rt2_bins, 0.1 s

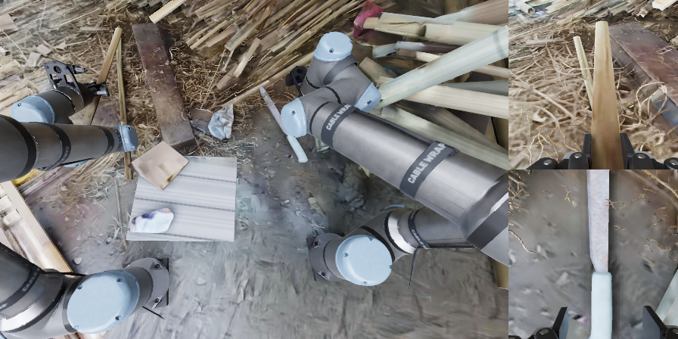R 463 -255 125, -1 0 -100, 31 -95 0, 69. L 678 443 132, 81 -5 -58, -10 -99 -5, 29. Camera 75 -1 765, 33 -11 -94, -13 -99 7

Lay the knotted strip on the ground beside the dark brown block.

0 128 128 128 128 128 128 52 131 134 125 127 126 134 255
